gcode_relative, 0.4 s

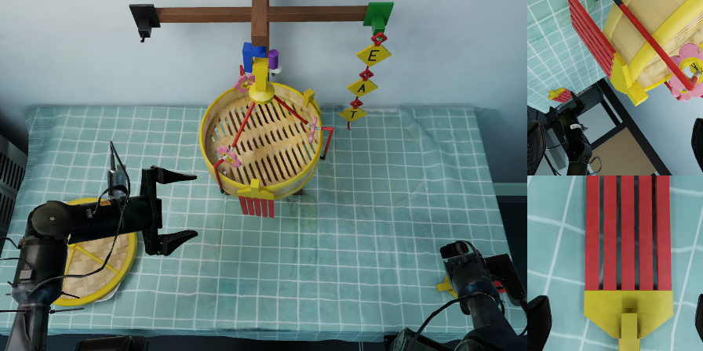R 153 -445 51, 9 -41 -91, -98 -18 -2, 92. L 238 131 298, 33 -77 -54, 83 -3 55, 94. Camera 0 -10 949, 41 1 -91, 0 -100 -1

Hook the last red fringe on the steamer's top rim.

T1 G91 G1 X-0.9 Y-6.1 Z-17.0 A0.2 B0.6 C-0.4 S92.1
